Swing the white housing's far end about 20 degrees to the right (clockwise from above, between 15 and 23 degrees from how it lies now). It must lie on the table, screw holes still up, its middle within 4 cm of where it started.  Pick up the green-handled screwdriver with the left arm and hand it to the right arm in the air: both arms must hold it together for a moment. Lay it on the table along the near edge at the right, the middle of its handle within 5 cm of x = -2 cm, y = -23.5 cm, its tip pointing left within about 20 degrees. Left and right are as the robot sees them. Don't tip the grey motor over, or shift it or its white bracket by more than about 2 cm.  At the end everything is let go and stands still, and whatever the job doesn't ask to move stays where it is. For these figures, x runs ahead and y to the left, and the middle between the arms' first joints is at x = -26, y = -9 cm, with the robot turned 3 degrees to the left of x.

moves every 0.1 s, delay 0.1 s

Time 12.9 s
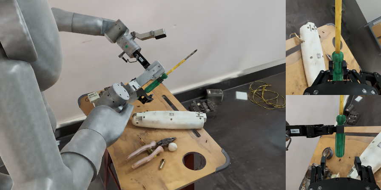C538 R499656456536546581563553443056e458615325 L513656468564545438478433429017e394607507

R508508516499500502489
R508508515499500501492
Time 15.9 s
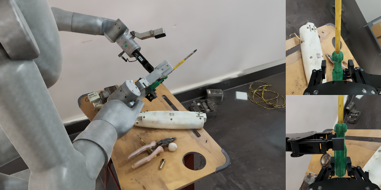C538 R504662465533548581562553443022e462617335 L512654469564545437478433429043e393607507

R498511467492489497490 L478486522500500500512
R501507474494492497490 L482490519500500501508
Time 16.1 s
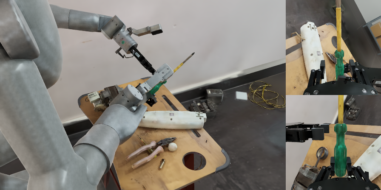C538 R503665459528551581567550445022e463615330 L509652472564544437477433429050e390605510

R500504479495492496490 L484492521500500501506
R495504480494490496490 L483490527500500500505
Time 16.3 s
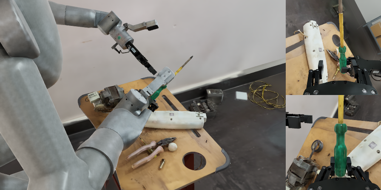C538 R503666454525554580571546447022e465612326 L505650476564544437477433430055e386602512

R497505478493490496490 L484491530
R497504479493490496490 L488493531
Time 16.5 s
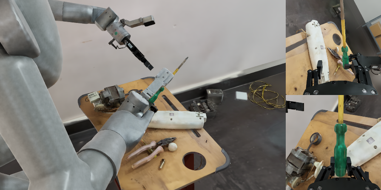C538 R502668450520557579576542450022e467610323 L502647482564544437477433430058e384600514

R496505478493489496490 L490494534
R496504479494490496490 L492495535
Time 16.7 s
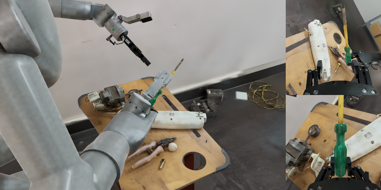C538 R501669445516561578581537455022e469607320 L499646487564544437477432430059e382597516

R496505477493489496490e505488488 L492496534
R495506475492488495490e506486487 L491496535
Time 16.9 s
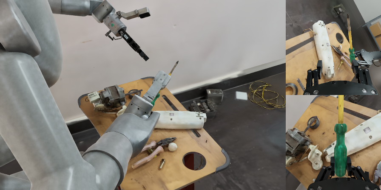C538 R499670441511564576585533460022e471604317 L498645494564544437477433430059e382595518

R498503480494492496490 L493497528
R496504477493490496490 L495497521
